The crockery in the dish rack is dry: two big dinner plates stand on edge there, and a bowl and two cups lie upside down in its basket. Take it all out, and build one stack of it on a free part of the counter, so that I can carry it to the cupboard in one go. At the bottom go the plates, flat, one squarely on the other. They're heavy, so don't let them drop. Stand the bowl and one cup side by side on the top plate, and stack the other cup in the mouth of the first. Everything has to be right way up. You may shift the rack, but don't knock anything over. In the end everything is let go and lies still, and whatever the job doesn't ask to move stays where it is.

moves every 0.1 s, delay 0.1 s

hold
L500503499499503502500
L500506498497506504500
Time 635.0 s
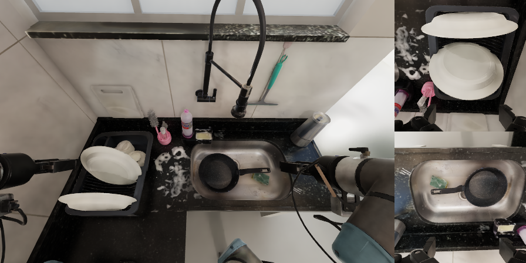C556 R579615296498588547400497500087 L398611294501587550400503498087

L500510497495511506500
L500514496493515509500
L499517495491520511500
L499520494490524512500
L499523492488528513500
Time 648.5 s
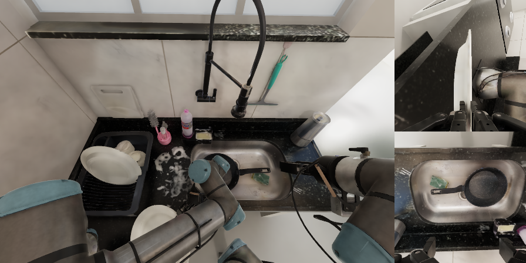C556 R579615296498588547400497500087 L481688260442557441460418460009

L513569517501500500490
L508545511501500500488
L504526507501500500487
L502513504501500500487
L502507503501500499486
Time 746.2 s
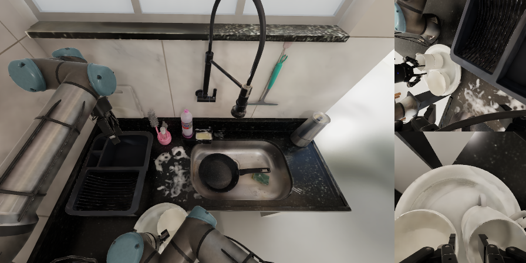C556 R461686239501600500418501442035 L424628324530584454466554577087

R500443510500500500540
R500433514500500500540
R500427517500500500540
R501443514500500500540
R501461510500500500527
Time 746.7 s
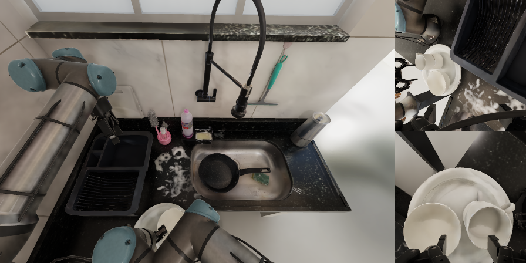C556 R461670242501600500418501442068 L424628324530584454466554577087

R501478505500500500513
R501489502500500500513
R500495501500500500507
R500498500
hold
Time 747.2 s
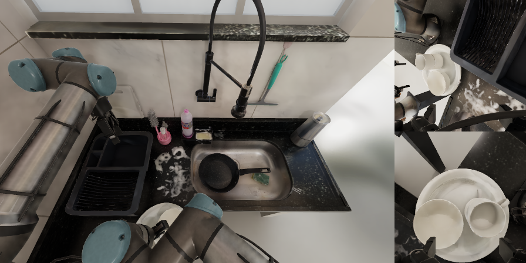C556 R461662244501600500418501442087 L424628324530584454466554577087

hold
hold
hold
hold
hold
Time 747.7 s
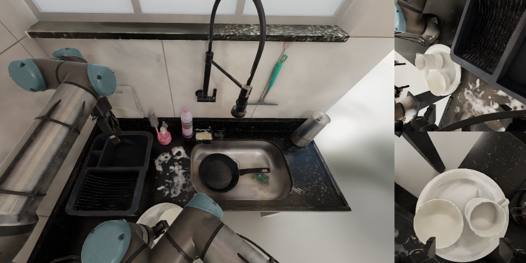C556 R461662244501600500418501442087 L424628324530584454466554577087

hold
hold
hold
hold
hold
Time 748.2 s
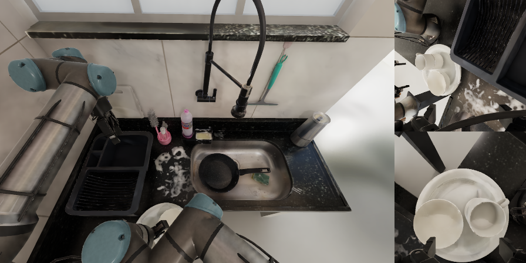C556 R461662244501600500418501442087 L424628324530584454466554577087

hold
hold
hold
hold
hold
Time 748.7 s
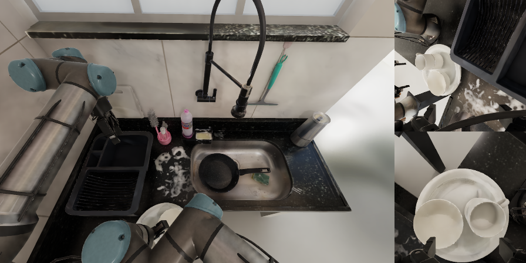C556 R461662244501600500418501442087 L424628324530584454466554577087

done
